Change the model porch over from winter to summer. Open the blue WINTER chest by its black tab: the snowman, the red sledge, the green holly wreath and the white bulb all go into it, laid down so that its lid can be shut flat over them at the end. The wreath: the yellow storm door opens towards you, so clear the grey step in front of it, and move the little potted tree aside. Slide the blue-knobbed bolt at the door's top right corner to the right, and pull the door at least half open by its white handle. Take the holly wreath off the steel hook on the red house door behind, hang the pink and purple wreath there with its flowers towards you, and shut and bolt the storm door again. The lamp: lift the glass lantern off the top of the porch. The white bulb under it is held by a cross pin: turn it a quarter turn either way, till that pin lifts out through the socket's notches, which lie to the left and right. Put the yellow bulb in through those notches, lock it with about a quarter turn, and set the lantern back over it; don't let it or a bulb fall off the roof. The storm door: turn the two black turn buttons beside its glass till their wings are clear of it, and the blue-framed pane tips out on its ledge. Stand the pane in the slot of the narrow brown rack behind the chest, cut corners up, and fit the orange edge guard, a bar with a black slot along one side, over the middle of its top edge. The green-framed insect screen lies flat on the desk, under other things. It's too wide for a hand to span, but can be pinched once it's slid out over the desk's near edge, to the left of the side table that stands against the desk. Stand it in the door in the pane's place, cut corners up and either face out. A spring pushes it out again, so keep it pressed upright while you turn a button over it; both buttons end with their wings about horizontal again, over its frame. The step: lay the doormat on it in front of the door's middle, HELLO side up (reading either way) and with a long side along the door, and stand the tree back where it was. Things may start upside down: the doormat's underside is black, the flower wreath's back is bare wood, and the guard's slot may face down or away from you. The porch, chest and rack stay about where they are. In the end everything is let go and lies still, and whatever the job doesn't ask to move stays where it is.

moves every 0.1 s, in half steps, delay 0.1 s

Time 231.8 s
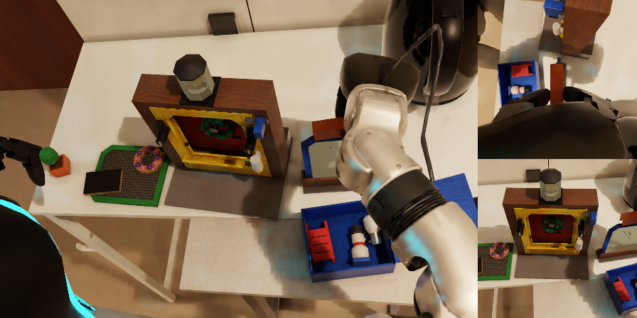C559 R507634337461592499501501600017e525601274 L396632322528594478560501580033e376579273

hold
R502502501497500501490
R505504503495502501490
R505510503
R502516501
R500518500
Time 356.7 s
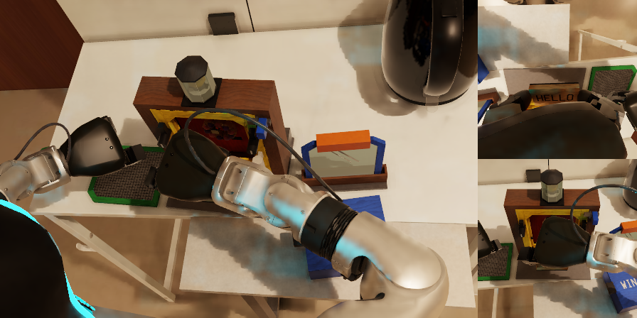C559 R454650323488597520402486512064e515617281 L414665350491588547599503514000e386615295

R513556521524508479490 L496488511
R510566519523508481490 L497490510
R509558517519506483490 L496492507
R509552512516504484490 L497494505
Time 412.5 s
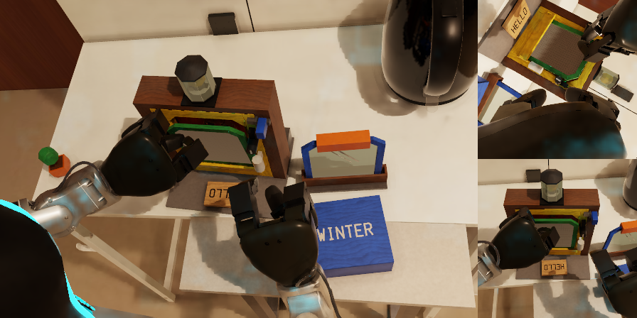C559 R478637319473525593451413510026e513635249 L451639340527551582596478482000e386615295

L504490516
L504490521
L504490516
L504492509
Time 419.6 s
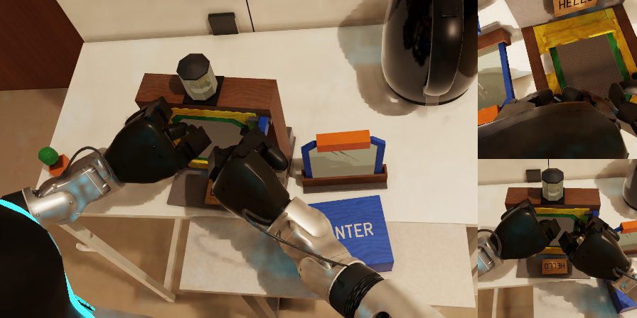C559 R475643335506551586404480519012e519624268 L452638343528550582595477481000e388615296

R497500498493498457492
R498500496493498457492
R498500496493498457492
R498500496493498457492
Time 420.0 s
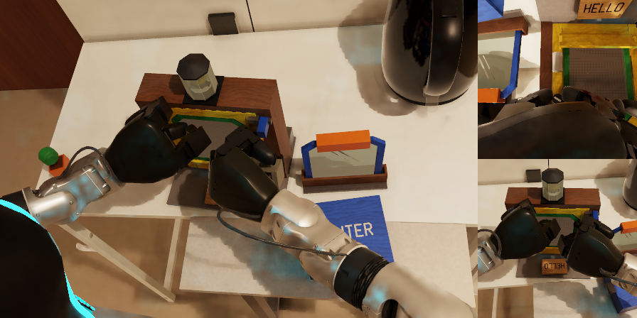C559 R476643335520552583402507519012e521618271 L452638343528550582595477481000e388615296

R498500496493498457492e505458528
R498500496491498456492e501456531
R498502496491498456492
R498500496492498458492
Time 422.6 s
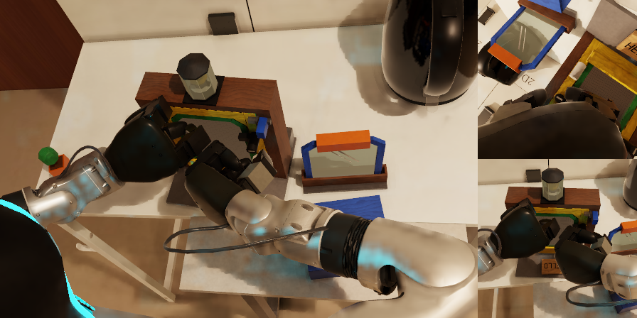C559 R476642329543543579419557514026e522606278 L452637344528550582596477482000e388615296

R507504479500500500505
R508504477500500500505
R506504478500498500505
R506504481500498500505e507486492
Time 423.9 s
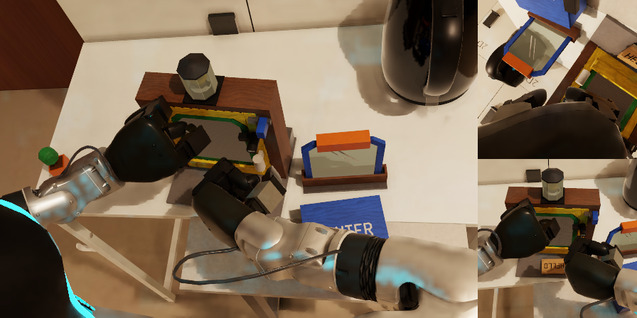C559 R479642323544542579419557514026e525604274 L452637344528550582596477482000e388615296

R499504497499498502505
R499502497500500500505
R500500500500500500505
R500500500501500498505
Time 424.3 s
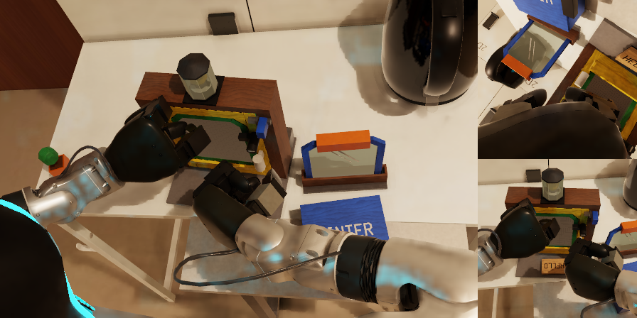C559 R479643323543543579419557513026e525604274 L452637344528550582596477482000e387614296

R500500500500500500505
R502500501501500498505
R515496495494508510500 L478500485501500498514
R529492489486518520500 L460502470499500497506
R536490486480524530500 L462502469493506484511
R532488484481524533500 L475508476483510474512
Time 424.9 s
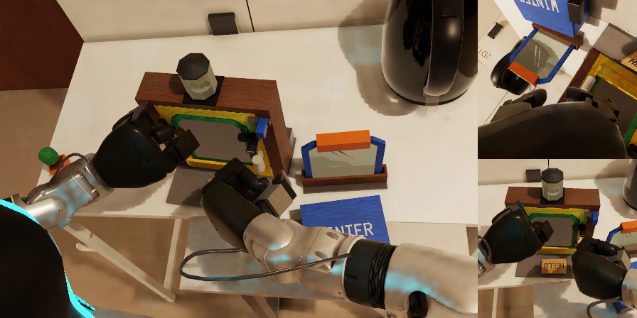C559 R484642321547551572416552518026e527602270 L446637341529549582595474482001e384614293

R534488485479526532500 L481510485478510466522
R534488485479526532500 L481512489476510465520
R534488485480526535500 L480514491474510464524
R534488485480526535500 L478518490473510463520
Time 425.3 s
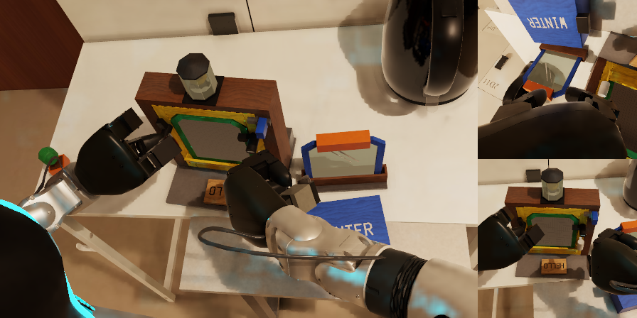C559 R491640318547567557412539527026e530598264 L444636338548547574584450478014e382614290

R534488485480526535500 L478520490471510462517
R534490485478526534500 L475522491470508464513
R533488487481526533500 L486516492479506476511
R535488488481526533500 L498506492489506487508
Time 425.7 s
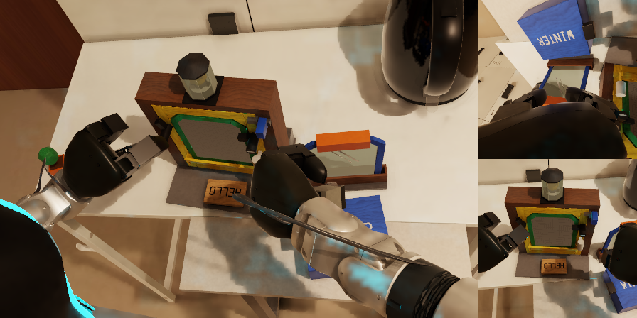C559 R497638315541582541411526537026e531593257 L440638338559547566572433484025e382616289

R537490487479526532505 L502506492495504497507
R539490488479526532505 L504506493497502498506
R539490488479526532505 L504506493497502498505
R540488486481526533505 L504506493497502498505
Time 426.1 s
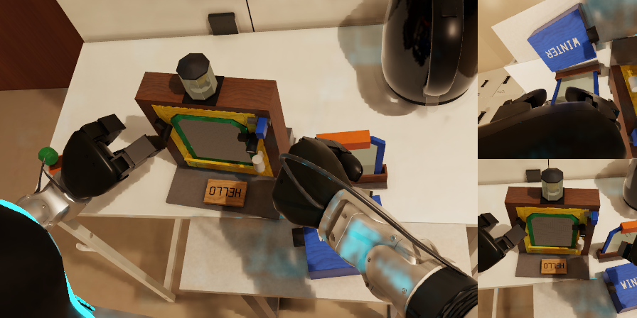C559 R504636312531592524414516548026e531588252 L440638338559547565571431484027e383616289

R540488486481528533505 L503504495496504500505
R540488486481528533505 L503504495498502499505
R539488488481528533505 L501502498498502499505
R541486489481528533505 L500500500500500500505
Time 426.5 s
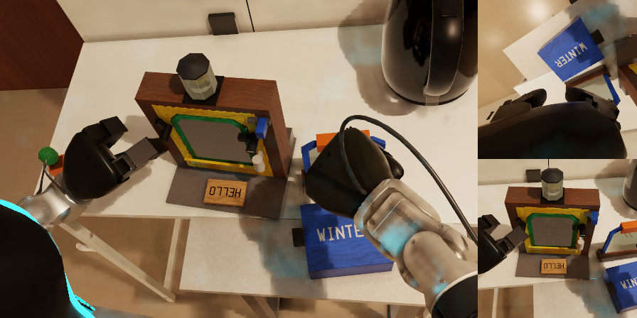C559 R510635309516598509420508560026e530586248 L440639337561547564570431484027e383617289

R543484490481528533505 L500502500499500502505
R544484488481528533505 L500500500500500500505
R545484489482530531505 L500500500500500500505
R544484488482530531505 L500500500500500500505
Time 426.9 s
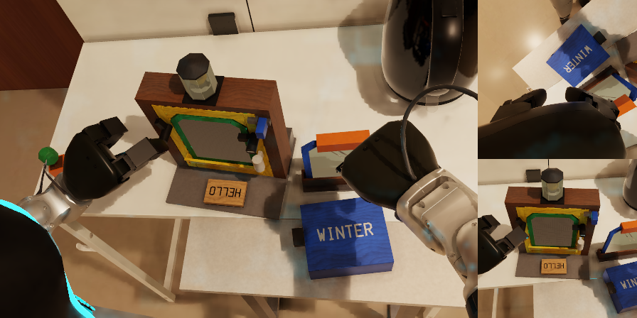C559 R517633307499600495430503571026e530585247 L440639337561548564571431485027e383617289

R530488492488520521505 L500500500500500500505
R529488494491518520505 L500500500500500500505
R527488493491518520505 L500500500500500500505
R529488494491520520505 L500498500500500500505
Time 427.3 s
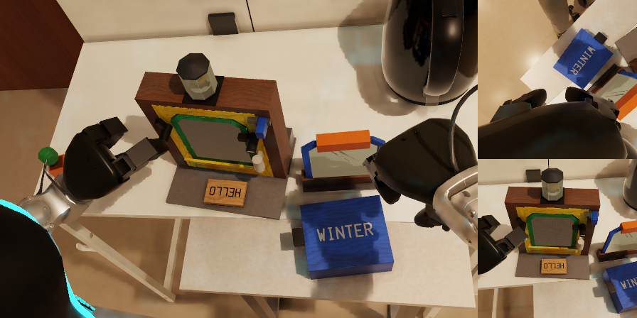C559 R522631305487598487438502579026e530585247 L440639337561548564571431485027e383617289

R520490498494514515505 L500498500500500500505
R517492498495512513505 L500498500500500500505
R518492497495512513505 L499500502502500501505
R521492496495514513505 L499500502500500500505
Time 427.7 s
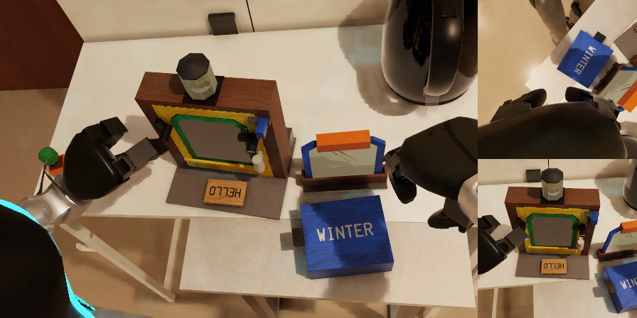C559 R525630304479596484443501582026e530585247 L440639337561548564570431485027e383617289

R520492498495514513505 L499500502500500500505
R520492498495514513505 L500502500500500500505
R514492499496512511505 L500500500500500500505
R509492501499508506505 L500500500500500500505
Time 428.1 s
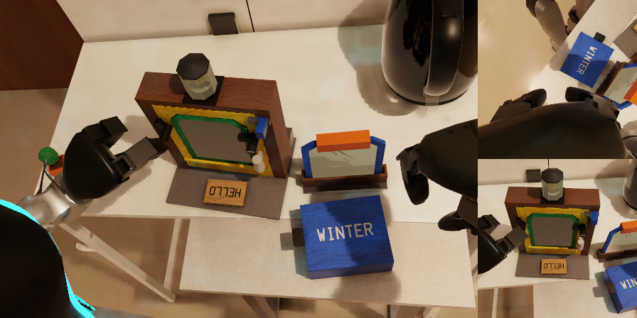C559 R528630304472594481448502585026e530586248 L440639337561547564570431485027e383617289

R506494501500504504505 L500500500500500500505
R505494503502504504505 L500500500500500500505
R505494503503504502505 L500500500500500500505
R503494502503504502505 L500500500500500500505
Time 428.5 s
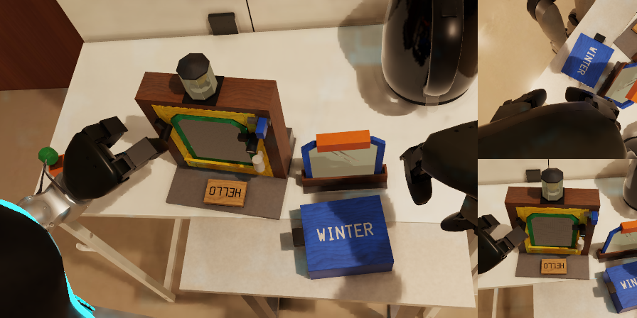C559 R528630304471594480448502586026e530586248 L440639337561547564570431485027e383617289

R503496502503504502505 L500500500500500500505
R503496502502502501505 L500500500500500500505
R503498502502502501505 L500500500500500500505
R502498501500502500505 L500500500500500500505
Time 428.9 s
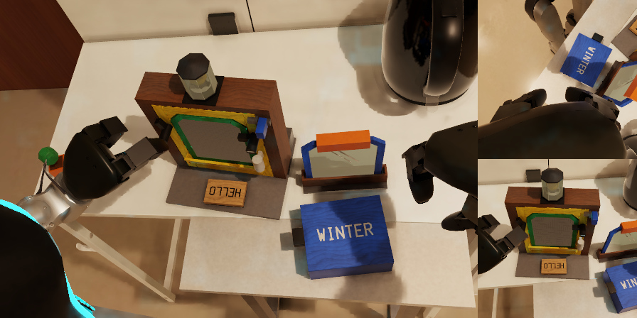C559 R528629304470594482450501587026e530586248 L440639337561547564570431485027e383617289

R499498502500500500505 L500500500500500500505
R498500499500500500505 L500500500500500500505
R498500499500498500505 L505502507500500500505
R497500501500498500505 L510504515500500500505
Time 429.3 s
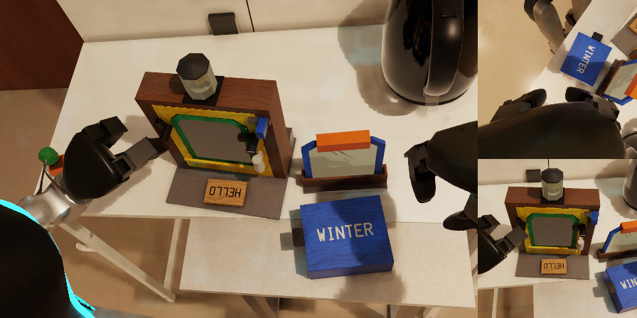C559 R528629304470594482450501587026e530586248 L440639337561547564570431485027e383617290

R499500502500500500505 L512506516500500500505
R502500501500500500505 L507508511
R500500500500500500505 L508508509
R500500500500500500505 L511508509
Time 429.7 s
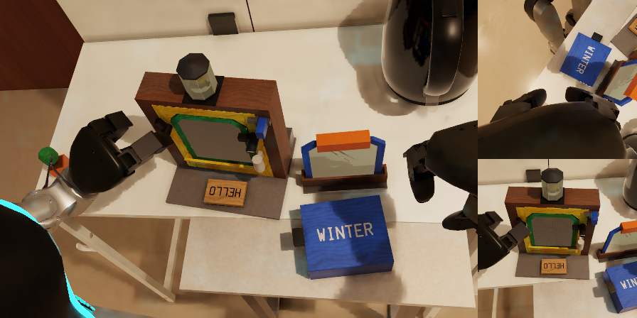C559 R528629304470594482450501587026e530586248 L442640340561547564570431485027e385618291

R500500500500500500505 L511510509
R500500500500500500505 L511510509
R500500500500500500505 L506508506
R500500500500500500505 L504504500
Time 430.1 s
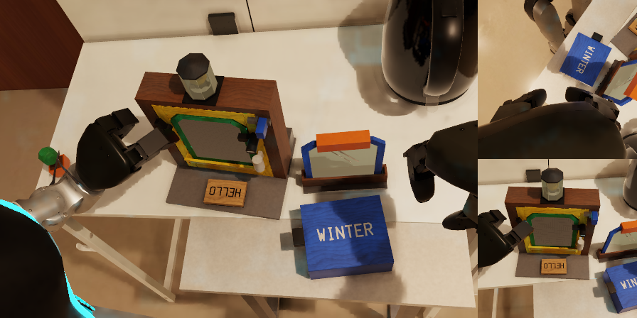C559 R528629304470594482450501587026e530586248 L443641342560547564570430485027e387619292

R500500500500500500505 L503502499501502503470
R500500500500500500505 L504500498502502501470
R500500500500500500505 L504500498502502501482
R500500500500500500505 L504500498502502501492
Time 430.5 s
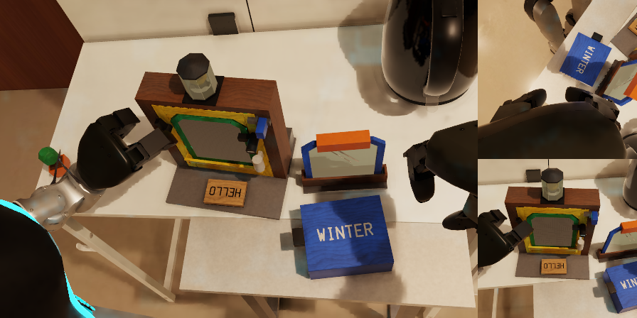C559 R528629304470594482450501587026e530586248 L443641342560548564570431485012e387619293

R500500500500500500505 L504500498502502501492
R500500500500500500505 L503500499500502500492
R500500500500500500505
R500500500500500500505
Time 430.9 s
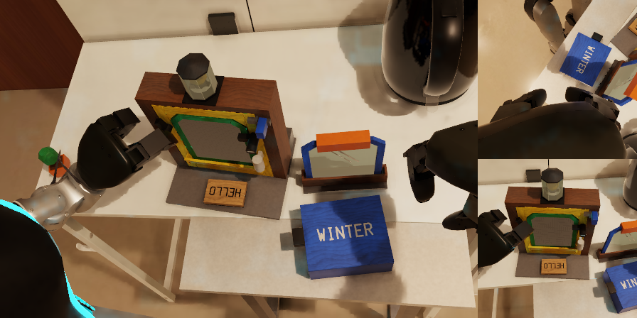C559 R528629304470594482450501587026e530586248 L443641342560547564571431484012e387619293

R500500500500500500505
R500500500500500500505
R500500500500500500505 L501500498503500515492
R500500500500500500505 L501502498507500532492
R500500500500500500505 L501502498510500543492
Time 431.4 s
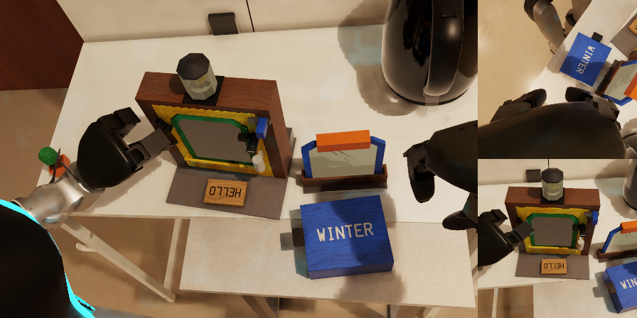C559 R528629304470594482450501587026e530586248 L443641342556551565576437483012e386617293

R500500500500500500505 L501502498510500543492
R500500500500500500505 L499500497510500543492
R500500500500500500505 L499500497510500543492
R500500500500500500505 L499500497509500544492
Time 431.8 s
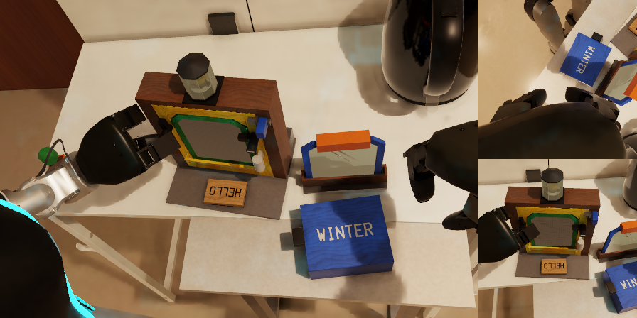C559 R528629304470594482450501587026e530586248 L443641342541561568590461480012e384612294

R500500500500500500505 L499500497512500544492
R500500500500500500505 L499500497510502543492
R500500500500500500505 L499500497510502543492
L499500497510502543492
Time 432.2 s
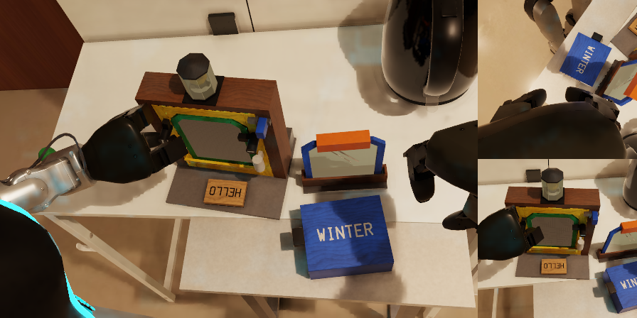C559 R528629304470594482450501587026e530586248 L443641342524565572597489478012e383607295

L499500497510500543492
L498500496510500543492
L498500496510500543492
L498498496510502543492
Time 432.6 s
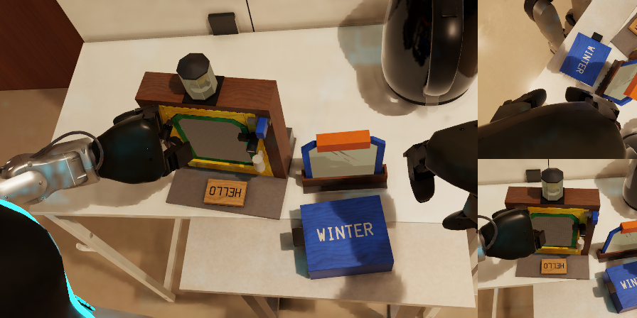C559 R528629304470594482450501587026e530586248 L443641342506565576596517478012e385603297

L498498496509502544492
L498498496510502543492
L499498497510500543492
L499498497510500543492
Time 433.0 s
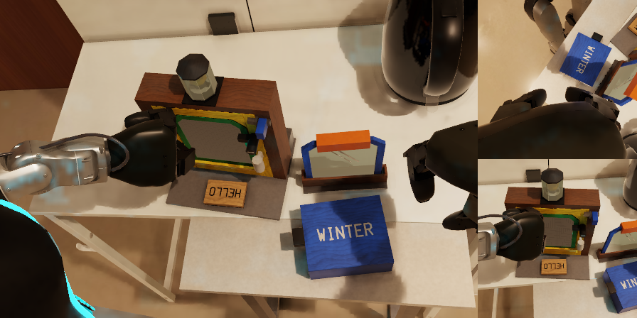C559 R528629304470594482450501587026e530586248 L442641342489559580587544480012e388601301

L499498497510500543492
L498498499510502543492
L498498499510502543492
L498496499510500543492
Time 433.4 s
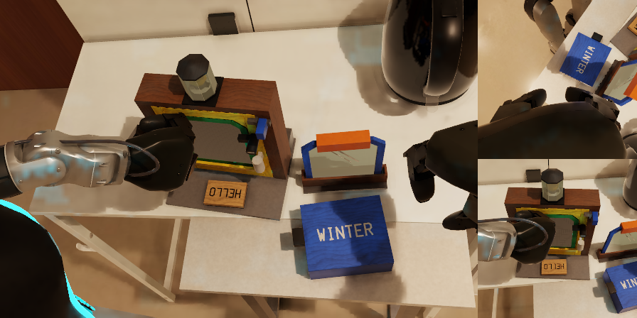C559 R528629304470594482450501587026e530586248 L442641341475547584571568483012e393599305

L498498499508498542492
L500496500509498540492
L499496502509498540492
L499496502505498524492
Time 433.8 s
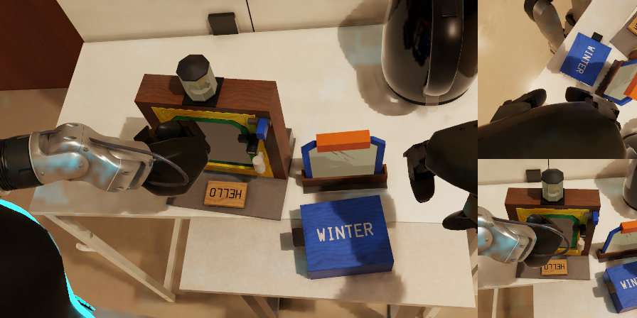C559 R528629304470594482450501587026e530586248 L442641341464533587549586488012e399598308

L499498502501498510492e510508503
L502498501498498499526e500510500
L502496501499498497526
L502496501499498497517
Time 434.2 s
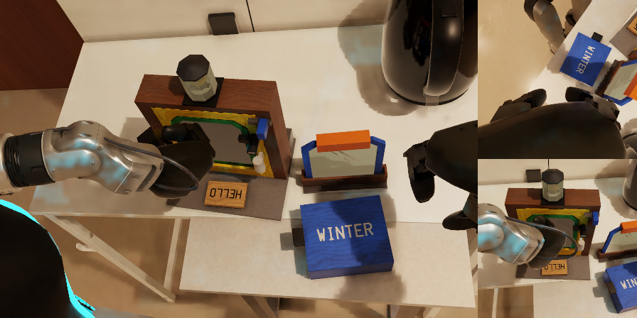C559 R528629304470594482450501587026e530586248 L442641341463532587545588487018e402598309

L499498502499496497514
L499498502499496497510
L499500502499498497508
L499500502500498500507
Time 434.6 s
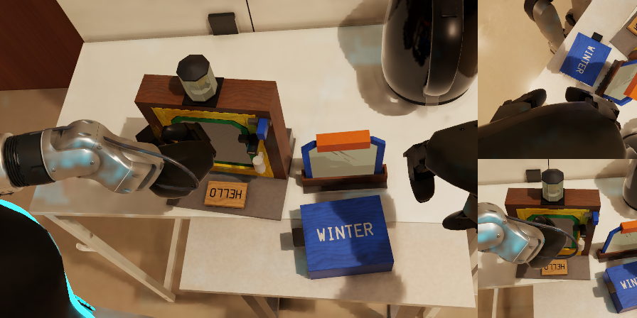C559 R528629304470594482450501587026e530586248 L443641341463532587546588488026e402598309

L499500502500500500506
L499500502500500500505
L500500500500500500505
L497500501502500501505
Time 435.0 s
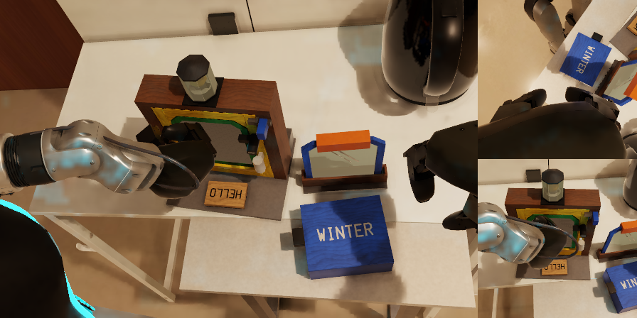C559 R528629304470594482450501587026e530586248 L443641341463532587547588487026e402598309

L497500501500500500505
L500500500500500500505
L500500500500500500505
L500500500500500500505
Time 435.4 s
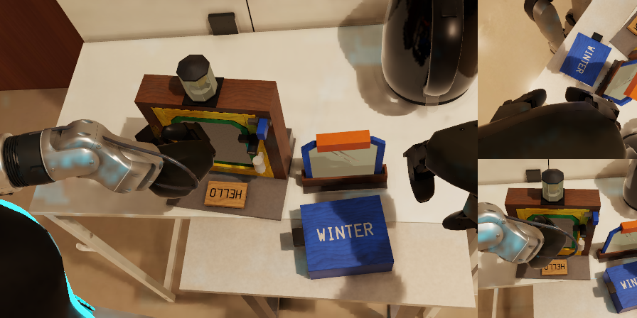C559 R528629304470594482450501587026e530586248 L442641341463532587546588488026e401598309

L503500499500500500505
L492500477501500498505
L483500453501498498505
L458508460499494486507
L441512482499488474507
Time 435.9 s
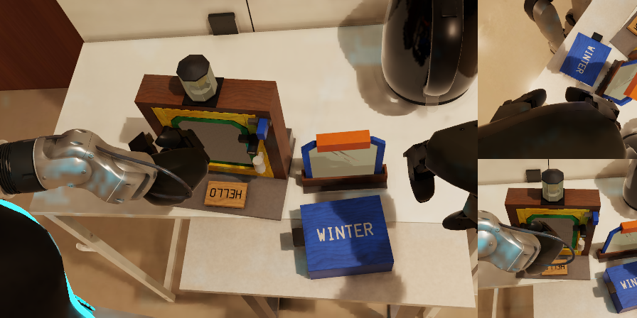C559 R528629304470594482450501587026e530586248 L439642336461534586549587488027e396599307

L453508498502490476506
L460506505504492470508
L449512508503488467507
L453508510503488474507
